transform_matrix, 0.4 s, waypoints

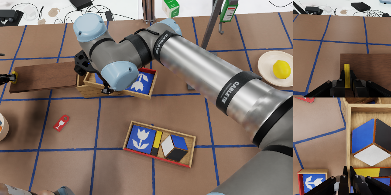R 517 133 154, -1 0 -100, 96 -28 -1, 7. L 600 584 135, 64 5 -77, 8 -100 0, 13. Camera 177 -12 798, 42 4 -91, -2 -100 -5
right matrix: 0.277 0.961 -0.008 0.517 0.961 -0.277 -0.002 0.133 -0.004 -0.008 -1.000 0.154; gripper: 0.007
left matrix: 0.768 0.085 0.635 0.600 0.067 -0.996 0.052 0.584 0.637 0.003 -0.770 0.135; gripper: 0.013

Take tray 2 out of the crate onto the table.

right matrix: 0.710 0.704 -0.003 0.438 0.704 -0.710 0.000 -0.016 -0.003 -0.002 -1.000 0.158; gripper: 0.000
left matrix: 0.767 0.084 0.636 0.600 0.067 -0.996 0.051 0.584 0.638 0.004 -0.770 0.135; gripper: 0.000
